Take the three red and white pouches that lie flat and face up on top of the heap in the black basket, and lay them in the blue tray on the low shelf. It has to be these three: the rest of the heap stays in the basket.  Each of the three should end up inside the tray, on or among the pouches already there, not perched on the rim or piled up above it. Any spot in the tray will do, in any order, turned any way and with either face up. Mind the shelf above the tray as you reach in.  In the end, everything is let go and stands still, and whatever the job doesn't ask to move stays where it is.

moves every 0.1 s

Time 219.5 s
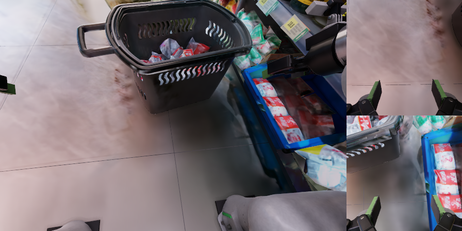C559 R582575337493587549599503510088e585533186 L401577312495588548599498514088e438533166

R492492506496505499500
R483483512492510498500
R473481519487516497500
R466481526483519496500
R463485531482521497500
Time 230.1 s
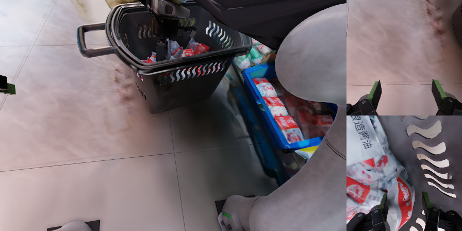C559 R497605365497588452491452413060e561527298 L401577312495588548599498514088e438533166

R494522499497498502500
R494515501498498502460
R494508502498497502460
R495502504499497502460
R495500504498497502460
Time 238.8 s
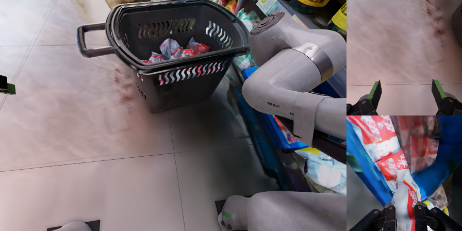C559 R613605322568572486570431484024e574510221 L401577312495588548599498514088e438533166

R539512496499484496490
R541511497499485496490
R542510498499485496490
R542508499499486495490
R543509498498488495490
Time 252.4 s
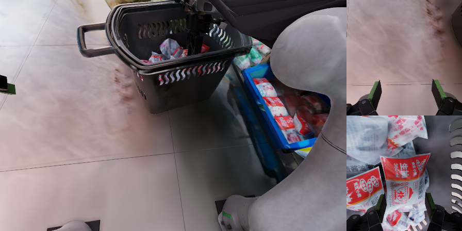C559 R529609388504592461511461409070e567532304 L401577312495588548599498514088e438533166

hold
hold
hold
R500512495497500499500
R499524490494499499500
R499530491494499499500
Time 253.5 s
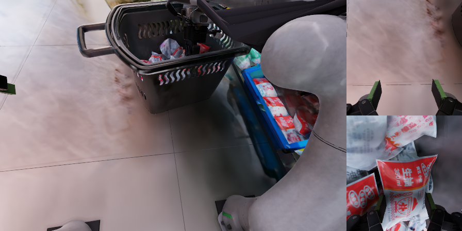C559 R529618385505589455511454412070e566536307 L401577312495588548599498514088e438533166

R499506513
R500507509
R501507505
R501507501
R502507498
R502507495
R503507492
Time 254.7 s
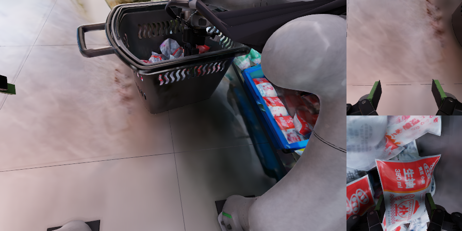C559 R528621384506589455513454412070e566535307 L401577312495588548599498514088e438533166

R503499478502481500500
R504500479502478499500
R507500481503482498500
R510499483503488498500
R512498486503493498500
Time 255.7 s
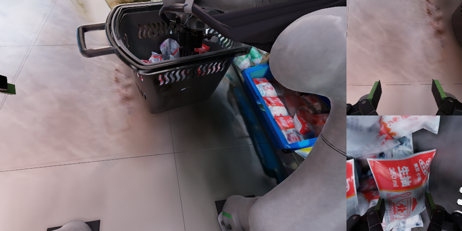C559 R527620378513589456529454416070e565531303 L401577312495588548599498514088e438533166

R513467488497497497500
R514463486496497496500
R513464484494497496494
R512467484494497496494
R510477486494497496487
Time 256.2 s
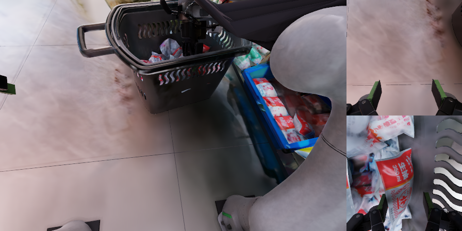C559 R529610376515587452528450418064e565530302 L401577312495588548599498514088e438533166

R509487487494497497492
R507502491496497497489
R506514493497497498500
R506522496498497498494
R506527496498497498500
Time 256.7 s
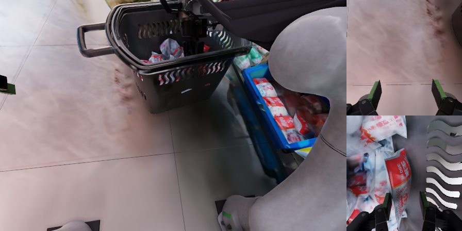C559 R529608374516585450528447420051e565531303 L401577312495588548599498514088e438533166

R506527496498497498500
R506529495498497498500
R506532495498497498500
R507530495497497498460
R507528493497497497460
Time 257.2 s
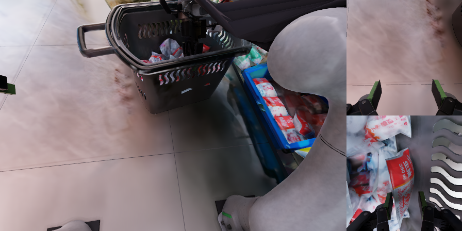C559 R529609376515586451528449419040e565531303 L401577312495588548599498514088e438533166

R508526493497497497460
R509522488495497496469
R510515489494497496481
R509510492495497496487
R508510493495497496489
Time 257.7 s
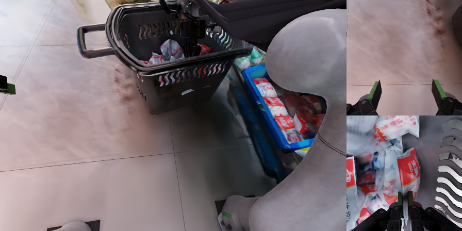C559 R528610377515586452528449419008e565532304 L401577312495588548599498514088e438533166

R509510492496497496490
R510512490495497496495
R510513489495497496500
R510513488495497496500
R511513488495497496500
R511513488495497496500
R511513488495497496500
R509509491496496496514
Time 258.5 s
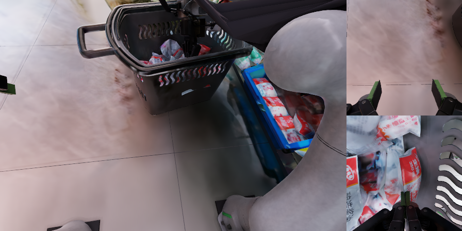C559 R528609378514586452528450418001e564533304 L401577312495588548599498514088e438533166

R508505494497495497514
R507506496498495497526
R506508501500496498514
R505510502502496498527
R505512505504497499515
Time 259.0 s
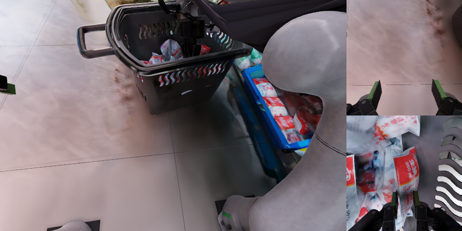C559 R528610377515586451529448419036e564533304 L401577312495588548599498514088e438533166

R505513506506497500527
R505514506507497500514
R507512503507497500512
R508508503506497499514
R509505504506497499514
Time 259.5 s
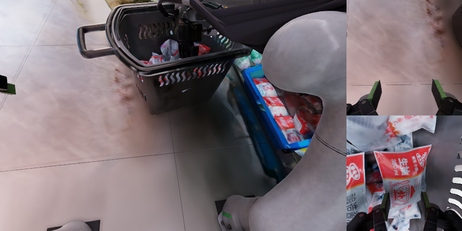C559 R526615379514588454530453417063e564533304 L401577312495588548599498514088e438533166

R510501503505497499513
R510499502505497499500
R511499500504497498500
R512499499504497498500
R512499499503497498500
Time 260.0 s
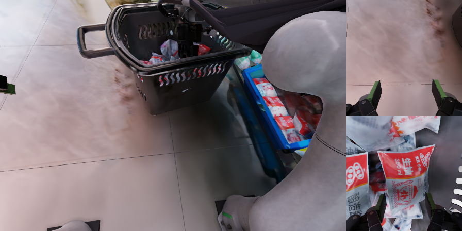C559 R525615381513589456530454416070e564533304 L401577312495588548599498514088e438533166

R512498499503497498500
R510499497502497499500
R507500495
R505503494
R502504496
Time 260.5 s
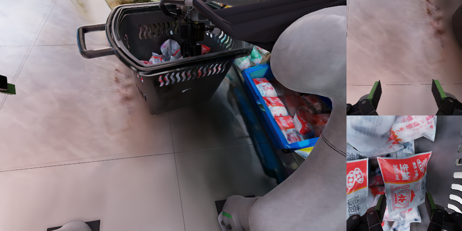C559 R528614380516590459532456416070e565530302 L401577312495588548599498514088e438533166

R500504498
R498502500
R498501502
R498500502
R498500502
R498500502
R498500502
R498500502
R498500502
R499500502
R499500502
R499501502
hold
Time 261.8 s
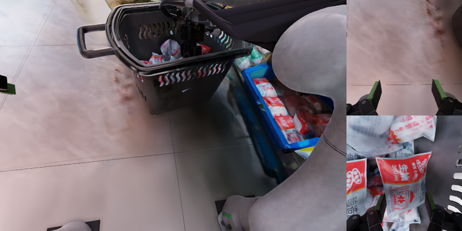C559 R528615380516590459532456416070e565530302 L401577312495588548599498514088e438533166

hold
hold
hold
hold
hold
hold
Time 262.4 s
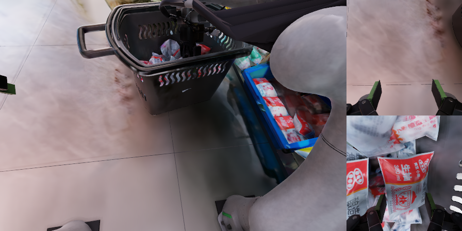C559 R528615380515590459532456416070e565531302 L401577312495588548599498514088e438533166

R501498498
R501498498
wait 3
R500504501
R500510502
R500514502
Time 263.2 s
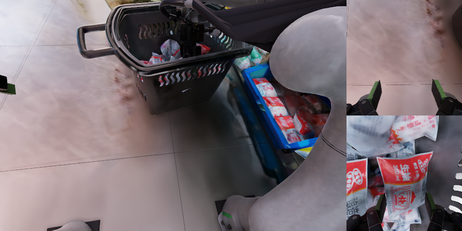C559 R528615380515590458532455416070e565531302 L401577312495588548599498514088e438533166

R501517502
R501517501
R502517500
R503513497
R504509494
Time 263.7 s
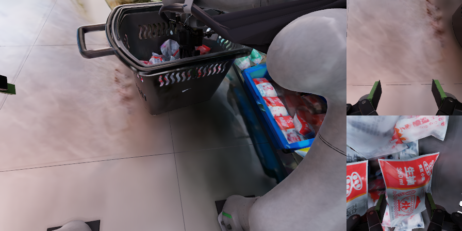C559 R528620380515589457532454417070e565532303 L401577312495588548599498514088e438533166

R506506490
R507503487
R508501485
R509499483
R509499483
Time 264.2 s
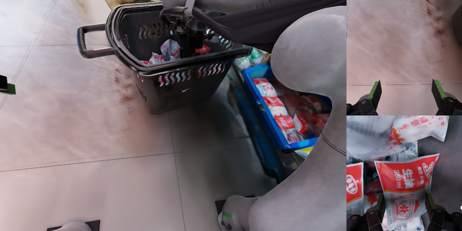C559 R529621378516589457532455417070e566530302 L401577312495588548599498514088e438533166

R508500484
R505495488
R504489489500500500500
R505481489498500499500
R505474487
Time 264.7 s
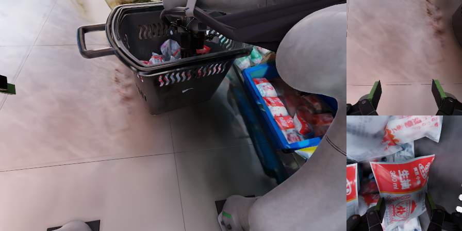C559 R530620377516589458532455417070e566529301 L401577312495588548599498514088e438533166

R506467485496500498500
R507463482494500498500
R508463480493500497493
R508466480492500497493
R506476482494500498494
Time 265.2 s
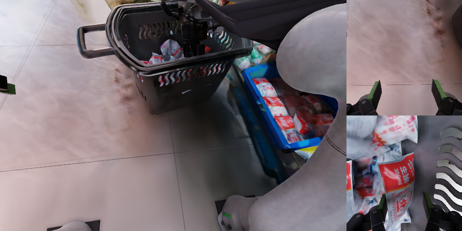C559 R531610375518587454531450419063e566529301 L401577312495588548599498514088e438533166

R504486483495500498500
R502494487497500499500
R501496489
R500497490
R500497491
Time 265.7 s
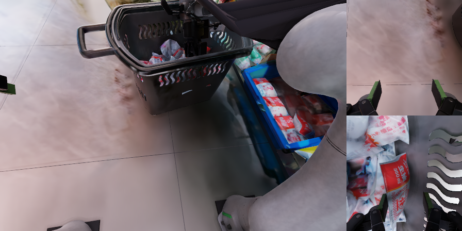C559 R532608373519585451530448420063e566529300 L401577312495588548599498514088e438533166

R500497491
R500497492
R500498493
R500499495
R500500496
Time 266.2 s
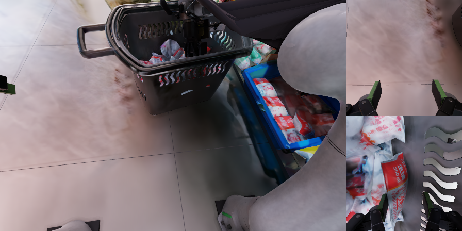C559 R532607372520585451530447421063e565528300 L401577312495588548599498514088e438533166

R501501498
hold
R500502500
R500502501
R500502501
R500503501499500500493
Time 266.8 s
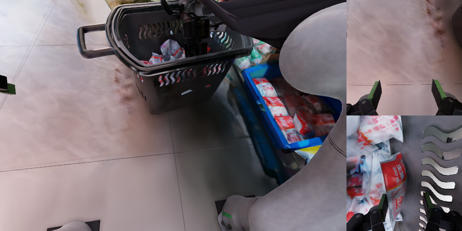C559 R532606371519585450530447421063e566527299 L401577312495588548599498514088e438533166

R501503500498500500493
R500506500498500500489
R501508498497500499495
R501511498497500499500
R502514496496499499500
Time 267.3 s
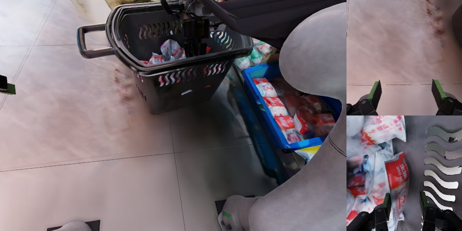C559 R531607372519585452530448420052e566527299 L401577312495588548599498514088e438533166

R502516496496499499500
R502519497496499499500
R502520497496500499500
R500500500500500500500
R500500500
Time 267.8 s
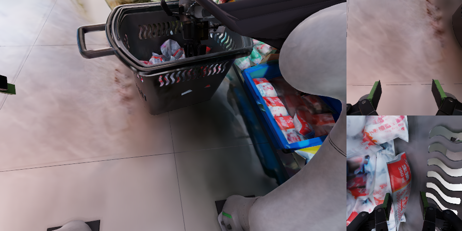C559 R531608372518586452530448420052e566528299 L401577312495588548599498514088e438533166

R500497499
R500497499
R500500500
R500503501498500499500
R500506501
R499507501
R500510501497499499500
R500513500496499499500
R500515500496499499500
R500516501496500499500
R500515502497500499500
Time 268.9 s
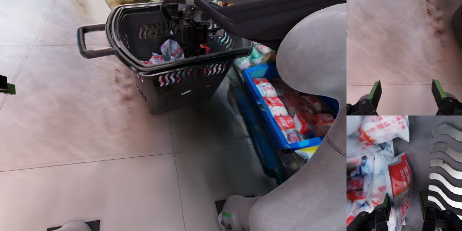C559 R532611371519584450530446421052e565528300 L401577312495588548599498514088e438533166

R500513503
R499513504
R498512505
R497510507
R497508508
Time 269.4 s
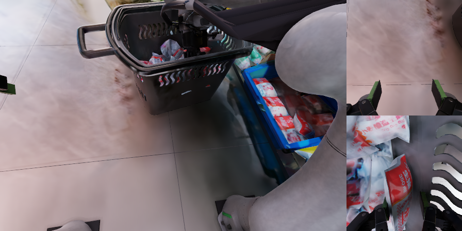C559 R533614369520583448530444423052e565529300 L401577312495588548599498514088e438533166

R497506508
R497506508
R497506508
R497506508
R497506508
R497505508
R497502508
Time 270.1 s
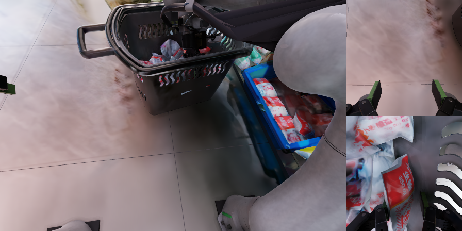C559 R532616369520583448530444423052e565529301 L401577312495588548599498514088e438533166

R498499507
R498497506
R499497504
R500498502
hold
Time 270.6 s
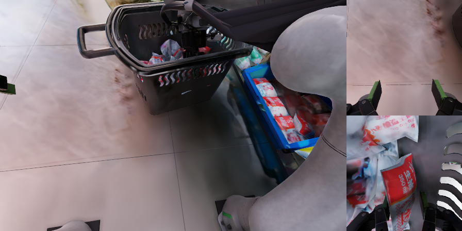C559 R531616371519584449530445422052e565530302 L401577312495588548599498514088e438533166

hold
R501500499
R501500499
R501499499
R502499499
R501499499
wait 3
R501500499500500500460
R500499500500500500460
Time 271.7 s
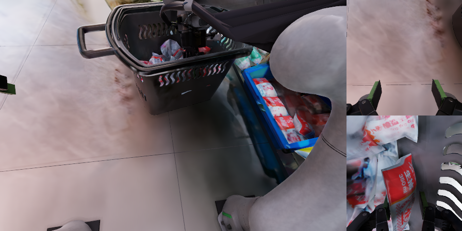C559 R532616372520584449530445422042e565530302 L401577312495588548599498514088e438533166

R500498501500500500460
R499498501500500500467
R499494502500500500474
R498489504500500500475
R496473509500500500475
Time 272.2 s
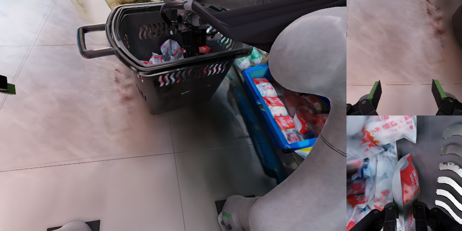C559 R532614372520583448530444423025e565531303 L401577312495588548599498514088e438533166

R493459514
R493463513
R493475511
R495488507
R497497504
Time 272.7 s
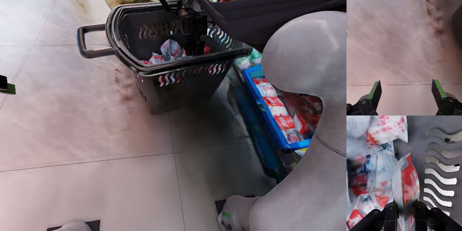C559 R531605375520583448530444423024e563533304 L401577312495588548599498514088e438533166

R497499502
R498497502
R498496501
R499495501
R499496500
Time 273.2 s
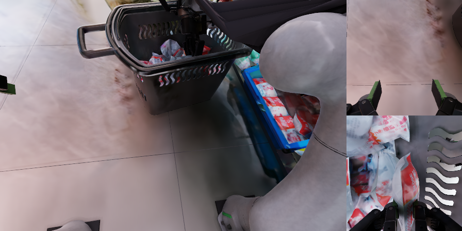C559 R530605375520583448530445422024e563534305 L401577312495588548599498514088e438533166

hold
hold
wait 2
R502482503502498500490
R504463507504496501490
R508442515508491502490
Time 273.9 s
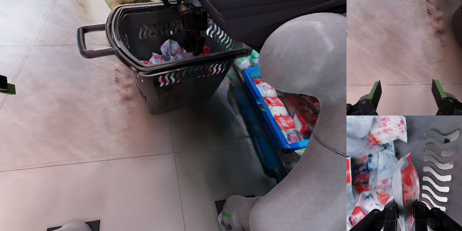C559 R531600376521584450531446422024e563533304 L401577312495588548599498514088e438533166

R511429521511486503490
R515422522512481504490
R517421521512478505490
R520423515510477505490
R523425510508476504490
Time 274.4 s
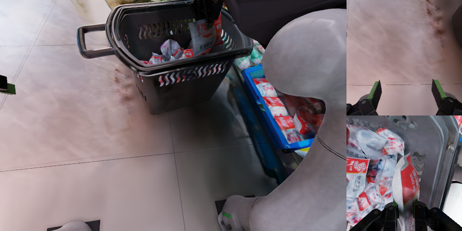C559 R537572383527591468549458423024e562530301 L401577312495588548599498514088e438533166

R530430497505475502490
R536435488502474501490
R537452478500476499490
R538466472498478498490
R540479467496480496490
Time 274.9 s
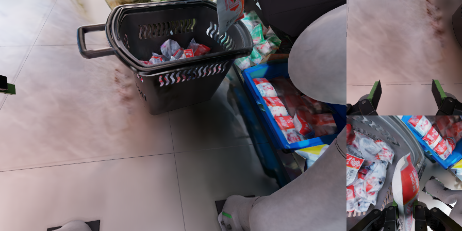C559 R549550379533592478568461438024e564523293 L401577312495588548599498514088e438533166

R532490473497484496490
R532500472497485495490
R533506469497484494490
R538509465497483493490
R533508469498485494490
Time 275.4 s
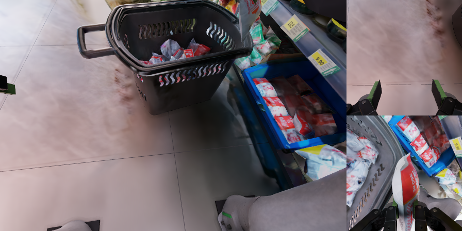C559 R558548369541589479574454451024e568514279 L401577312495588548599498514088e438533166

R534510466498485494490
R535513465499485493490
R538517463498484492490
R533516469499486494490
R534519468499485494490
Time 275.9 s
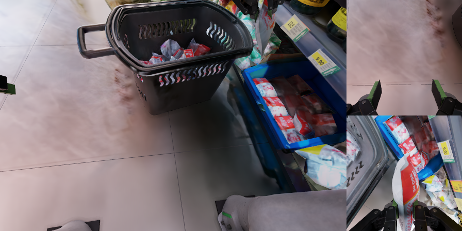C559 R567552358551584482576446463024e571508262 L401577312495588548599498514088e438533166

R535522467499484494490
R538525465499482493490
R532522470500485494490
R532525471500484494490
R532528472500483494490
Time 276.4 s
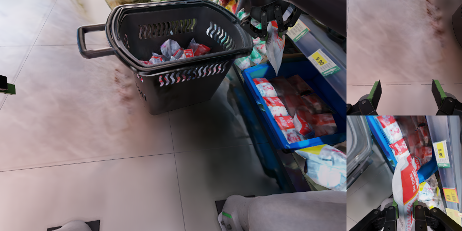C559 R576559348559579488576440475024e572507245 L401577312495588548599498514088e438533166

R534532471500481493490
R528526475500484495490
R529528476500484495490e514507448
R530529478501483495490e516509449
R532533480501482494490
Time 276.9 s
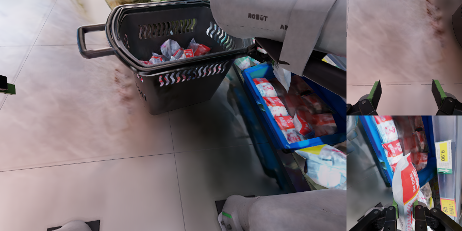C559 R585570340567574496573433487024e575508231 L401577312495588548599498514088e438533166

R527528483501485495490
R529529483500485495490
R531529486500484495490
R535531487500483495490
R529525488500486496490
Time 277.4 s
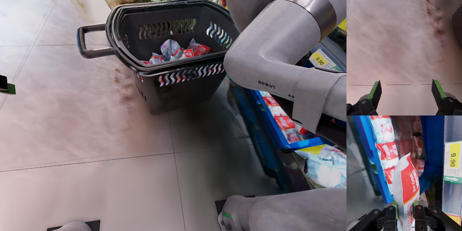C559 R595581336573568504569427497024e578510221 L401577312495588548599498514088e438533166

R530526489501486496490
R531525491501486496490
R535528493501485495490
R529523493500487497490
R530524495500488497490
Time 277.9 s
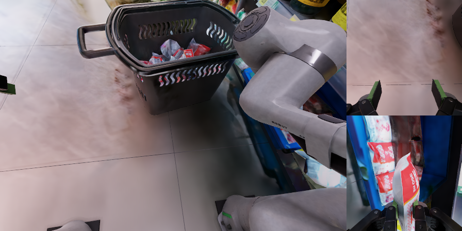C559 R606591334576563513563423504024e580512215 L401577312495588548599498514088e438533166

R532523499500487496490
R537525503500487495490
R530521501500489496490
R529521505500490497490
R528521513501490497490
